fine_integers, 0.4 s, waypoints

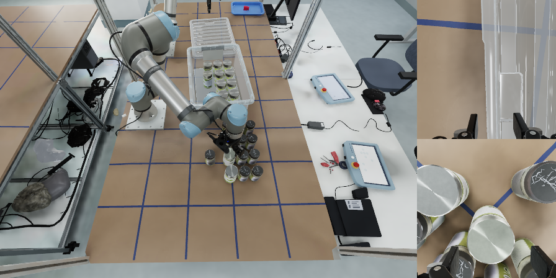R 531 -717 151, 0 0 -100, -69 72 0, 80. L 432 801 97, 0 -1 -100, 9 -100 1, 44. Camera 427 -1133 997, -1 50 -87, 100 -1 -2
53081,-71727,15051,-11662,29142,-18,8032,43249,80079,9704,31309,1480,-49,4354

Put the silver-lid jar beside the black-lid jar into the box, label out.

53261,-71777,8852,-11664,29147,1,8002,43250,80076,9692,31310,1478,-47,4425
